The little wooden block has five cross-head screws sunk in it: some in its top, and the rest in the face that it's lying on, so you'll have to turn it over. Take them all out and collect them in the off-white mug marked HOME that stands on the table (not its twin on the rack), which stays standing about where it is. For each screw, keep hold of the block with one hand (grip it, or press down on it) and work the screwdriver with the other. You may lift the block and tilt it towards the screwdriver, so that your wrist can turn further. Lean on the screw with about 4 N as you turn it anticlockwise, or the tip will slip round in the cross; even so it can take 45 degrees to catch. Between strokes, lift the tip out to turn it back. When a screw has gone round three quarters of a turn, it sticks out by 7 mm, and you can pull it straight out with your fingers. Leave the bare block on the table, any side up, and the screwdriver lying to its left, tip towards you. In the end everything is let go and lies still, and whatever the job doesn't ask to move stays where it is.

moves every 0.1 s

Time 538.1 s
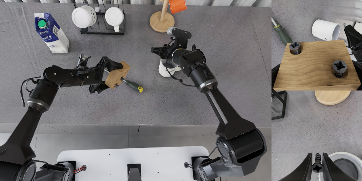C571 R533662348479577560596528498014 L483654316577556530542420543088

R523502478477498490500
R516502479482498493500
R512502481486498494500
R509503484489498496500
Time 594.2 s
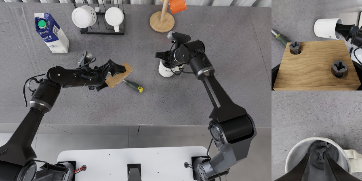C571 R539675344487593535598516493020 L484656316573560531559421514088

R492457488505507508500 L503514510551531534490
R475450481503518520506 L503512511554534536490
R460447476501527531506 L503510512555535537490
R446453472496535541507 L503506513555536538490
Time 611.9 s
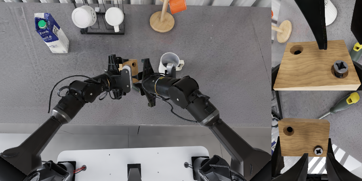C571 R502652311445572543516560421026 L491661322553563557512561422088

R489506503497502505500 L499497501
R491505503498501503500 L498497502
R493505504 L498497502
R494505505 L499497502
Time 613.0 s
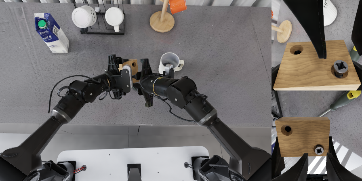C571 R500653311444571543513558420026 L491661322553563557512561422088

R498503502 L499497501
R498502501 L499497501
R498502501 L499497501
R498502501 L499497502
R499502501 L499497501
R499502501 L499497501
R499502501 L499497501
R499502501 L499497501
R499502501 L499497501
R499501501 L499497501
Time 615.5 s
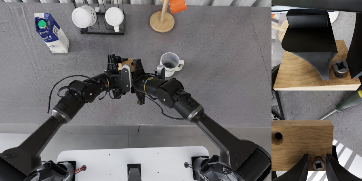C571 R494659315443568547511562422023 L490660323552563558512562422088

R502502500501501499492
R502502500501501499492
R502502500500501499492
R502501501500501500493
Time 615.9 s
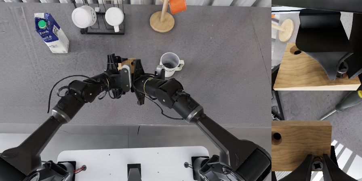C571 R494660315444568547511562422014 L490660323552562558512562423088

R502501501500501500494
R502501501501501500495
R502501500501500499495
R502501500500500500506
R502501500
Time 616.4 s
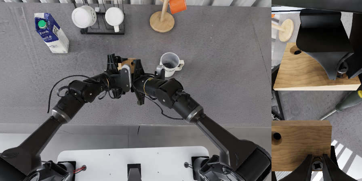C571 R494660315444568547511562423014 L490660323552562558512562423088

R501501500
hold
R501501500
hold
R501501500
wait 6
R502500499
R503499498
R505496496
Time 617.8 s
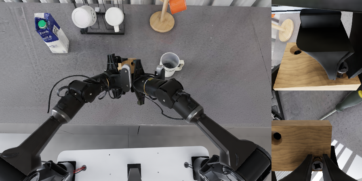C571 R494660315444568547511562423014 L490660323552562558512562422088

R507494494
R510490491
R512486489
R514483487 L497500502
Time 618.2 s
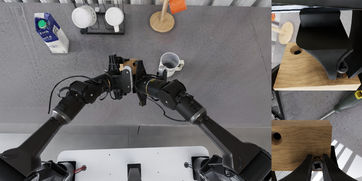C571 R496658314444568547511562423014 L492659322554562558512562423088

R515481486 L496503503
R515480485 L494505504
R516479485 L491508506
R514480486 L489510509499498503490
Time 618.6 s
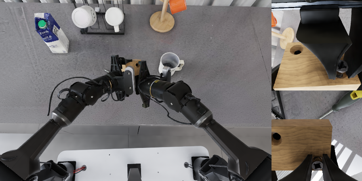C571 R499656312444568547511562422014 L495656320557560557512562422088

R513482487 L487512511499498504490
R511484489 L484515512499497505490
R510486490 L483517513500497506490
R509487491 L482517514500496506490
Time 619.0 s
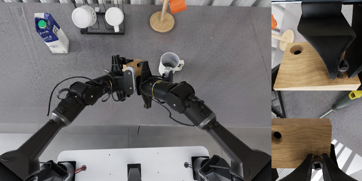C571 R500653310443568547511562423014 L495656320557560556513561422088

R508488492 L482518514500497506490
R506495495 L490514509500498504490
R504496498 L496512505500500503490
R504496499 L498512503500500503490
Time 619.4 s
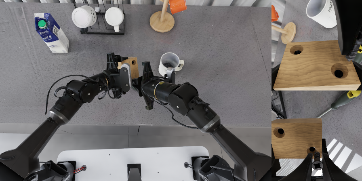C571 R501652309443568547511562423014 L491657322554561558514562423088

R504496499 L498512503500500503490
R504496499 L498512503
R503496498 L498512503
R503496498 L498512503
R503496498 L498511503
R503496498 L498511503
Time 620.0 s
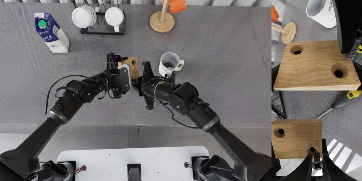C571 R501652309443568547511562423014 L491657322554561558514562423088

R503496498 L498511503
R503496499 L498512503
R502497500 L498511503
R501497501 L499510502
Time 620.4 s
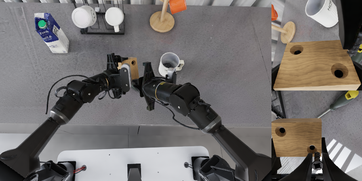C571 R502652308444568546511562422014 L491658322554561558514562423088

R500497501 L499508502
R500497501 L499508502
R500497501 L499508502
R500497501 L499508502
R500497501 L499508502
R500497501 L499508502
R500498501 L499507501
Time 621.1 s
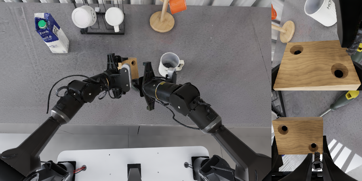C571 R502651308444568546511562422014 L491659323553562558513562422088

L499504501
hold
hold
hold
R504500505503498495500
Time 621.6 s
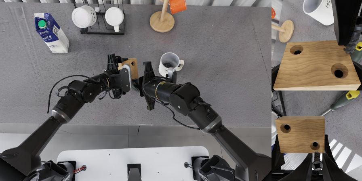C571 R502651309444568547511562422014 L491660323553562558512562422088

R509500510506495490500
R521503524511487478500
R530509536515479468500
R542517548517471458500
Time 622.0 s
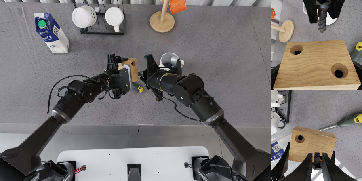C571 R509650317452573549535567435014 L491660323553562558512562422088

R551523554517465451500
R558525553513462450500
R561526549510462451500
R554522537505467459500
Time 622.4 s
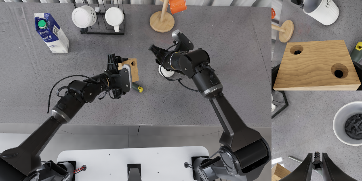C571 R527656335473584547584545470014 L491660323553562558512562422088

R547519527502472467500
R533514515499480477500
R524510509498485484500
R515507503498490489500
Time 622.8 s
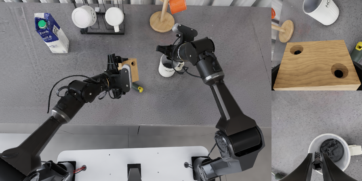C571 R537660342483588544597523491014 L491660323553562558512562422088

R510505501498493493500
R506504499498496495500
R504503498498498497500
R503503496
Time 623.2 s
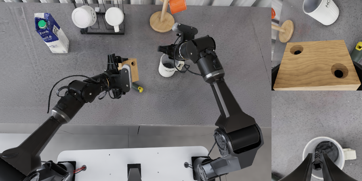C571 R539660343484589543598520495014 L491660323553562558512562422088

R502503496
R502503496
R502502496
R502503496
R502503496
R502502496
R502502496
R502502496
R502502496
R502502496
R502502497
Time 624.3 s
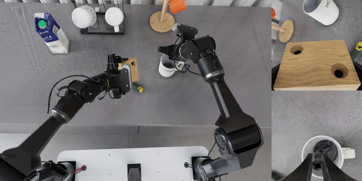C571 R539661343485589542598519495014 L491660323553562558512562422088

R501501498
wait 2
R500506500
R500512502498500499500
R499526505496500499500
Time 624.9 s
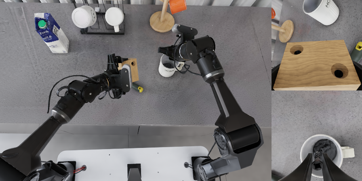C571 R539662343486590541598518495014 L491660323553562558512562422088

R498538508495500499500
R497541509496500499500
R497537509497500499500
R497527507
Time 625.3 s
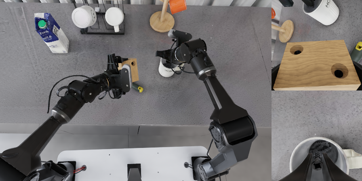C571 R539674345487593536599516494014 L491660323553562558512562422088

R498519505
R498513503
R498509502
R499506501500500500514
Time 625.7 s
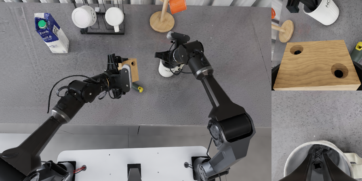C571 R539678346488593536599516494016 L491660323553562558512562422088

R499504501500500500506
R499503500
R499502500
hold
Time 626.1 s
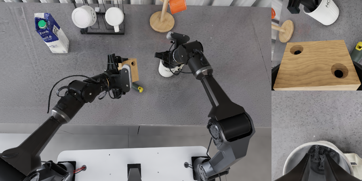C571 R539678346488593536599516494020 L491660323553562558512562423088

hold
hold
hold
hold
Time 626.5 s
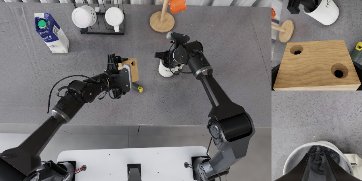C571 R539678346488593536599516494020 L491660323553562558512562423088

hold
hold
hold
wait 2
R500492498 L494503503499496498490
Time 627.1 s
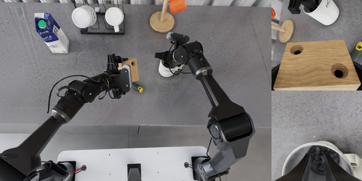C571 R539679346488593536599516494020 L491660323553562558512562423088

R501485496 L489507507498492497490
R504467489502499500500 L474516515495481492490
R508449482504498500500 L460524521493471487490
R519439470509491496500 L443531524493462479490
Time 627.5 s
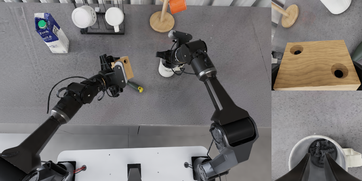C571 R540670343487592538599516496020 L482666327544561565534556424088

R529439462512484492500 L433532524494456474490
R533456462512483490500 L427530516497454467490
R531473466510484489500 L426526509500454461490
R522488476507488491500 L434527499503459458490
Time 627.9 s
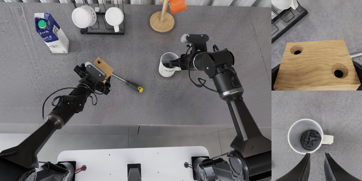C571 R549655331487587547599507515020 L460680330524554581583532454088

R515494486506491493500 L443529492505466457490
R509496494505494496500 L465530491506479468490
R506498497503496497500 L483533493505489479490
R503499501502498498500 L496526496504497491490
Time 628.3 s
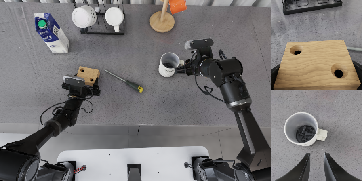C571 R552653327488586550598501522020 L447691328516544588598502481088

R502500502 L500519497503500497490
R501501504 L502511499
R501501504 L502508498
R500501504 L502508497
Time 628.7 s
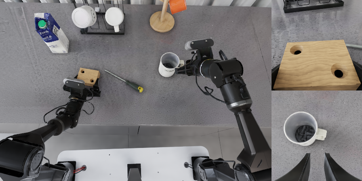C571 R553653327488586550598501522020 L447693328516540590598500482088

R500501504 L502508496
R500501504 L502508496499503501490
R500501504 L502508496498503501490
R500501504 L503508495498503501490
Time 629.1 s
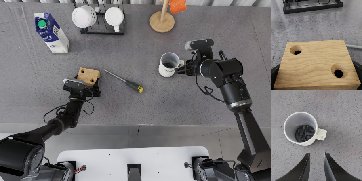C571 R553653327488585551598500522020 L447693328517540590598500482088

R500501504 L503508495
R500501503 L503508495
R500501503 L503508495
R500502502 L502508495
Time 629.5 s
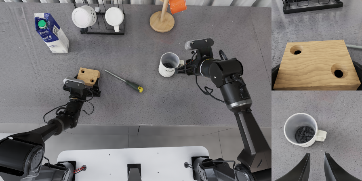C571 R553653327488585551597500522020 L447693328517540590598500482088

R500502502 L502508495
R501501502 L502508495
R501502502 L502508495
R500502502 L502508495
R500502502 L503508495
R500502502 L503508495
R500502502 L503508495
R500502502 L502508495
R500502501 L502510495
R500502501 L502513495
R500502501 L502513495
R500502501 L502514495
L501515494497501501514
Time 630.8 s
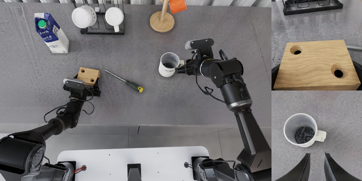C571 R553653328488585551597500522020 L447693329517538591598500482088

R500502501 L502515494497502501512
L501514494496502501511
L501511494497502501500
L502509494498502501500
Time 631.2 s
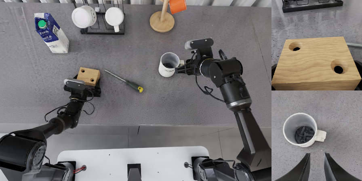C571 R553654328488585551598500522020 L447694329517539590598500481098

L502509494498502501500
L502509494498502501500
L502509494498502501500
L502503494498502501500
L502498493498502502500
L502483493498502502500
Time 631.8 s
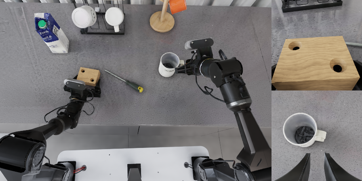C571 R553654328488585551598500522020 L448693328517540590598500481098

L502470492497502503500
L510464499495508513500
L520463507492514523500
L532476512490522532500
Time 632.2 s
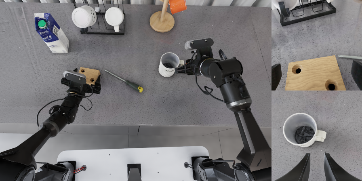C571 R553654328488585551598500522020 L451681330519545587595513472098

L539488513488527536500
L543499509487532537491
L545506506486534538491
L547511498486539538478
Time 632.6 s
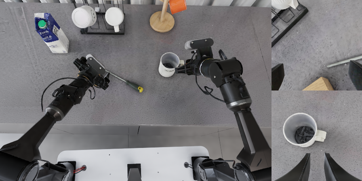C571 R553654328488585551598500522020 L463677336526564573569540440086

L547511493486541535482
L547512485487545534474
L547513479486547531482
L544515471484548528481
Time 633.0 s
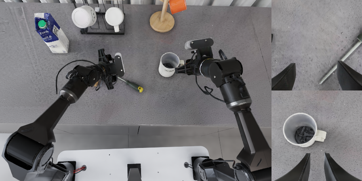C571 R553654328488585551598500522020 L478678336530581550516548414054

L541516466483549526489
L532515464484543521494
L524513464486537516500
L515508468488527511500
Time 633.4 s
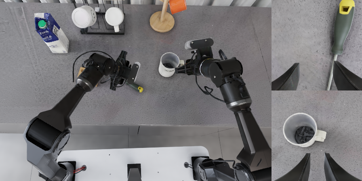C571 R553654328488585551598500522020 L488682331528592527467536413046

L509505472489520508500
L505502475491513505500
L503501476491509504500
L501500478492506503500
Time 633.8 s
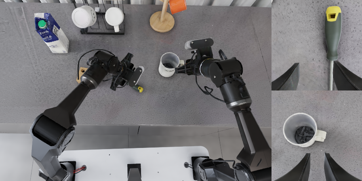C571 R553654328488585551598500522020 L491683330527594521454532417046

L500500480492504502500
L499500480493503502500
L498500481493503502500
L498500481493503502500
L498499481493503502500
L498499481492502502500
L498499481492502502500
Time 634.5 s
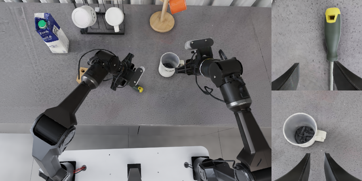C571 R553654328488585551598500522020 L491683330527594520453531417046

L498500480492502502500
L498500480493503502500
L498500480493503502500
L498500481493502502500
L498500481493502501500
L497504480493503502500
L496511479493504502500
